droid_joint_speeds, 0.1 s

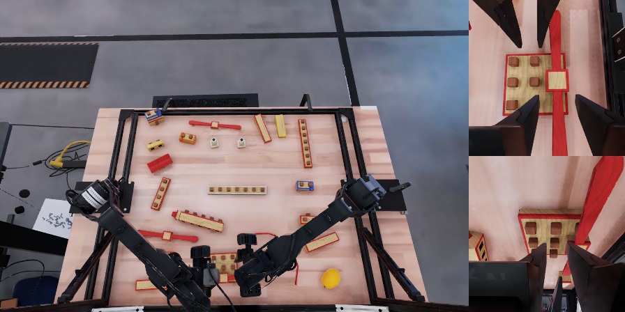R joints 33 127 99 -35 14 -153, -248 7 65, -2 49 -87, -100 -4 0, 19. L joints -44 118 87 -37 -21 -42, -282 82 72, 2 -51 -86, -100 -3 -1, 37. Camera -301 15 1024, 42 0 -91, -1 -100 0

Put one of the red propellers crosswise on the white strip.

[-0.02, 0.13, 0.08, 0.04, -0.01, -0.01, 0.77, 0.03, 0.09, 0.04, 0.06, 0.01, 0.03, 0.55]
